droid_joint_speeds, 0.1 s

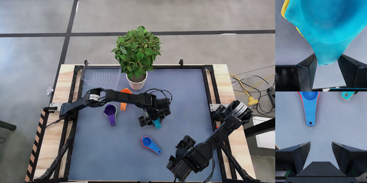R joints 44 110 86 -64 19 -100, -214 -155 107, 22 25 -94, 81 -59 3, 46. L joints 1 140 114 -47 18 -113, -47 -80 38, -31 -31 -90, 38 -91 18, 34. Camera -292 27 1025, 42 1 -91, 1 -100 -1

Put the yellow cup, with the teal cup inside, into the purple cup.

[0.00, 0.00, 0.00, 0.00, 0.00, 0.00, 0.42, 0.03, -0.58, -0.41, -0.21, 0.06, 0.20, 1.00]
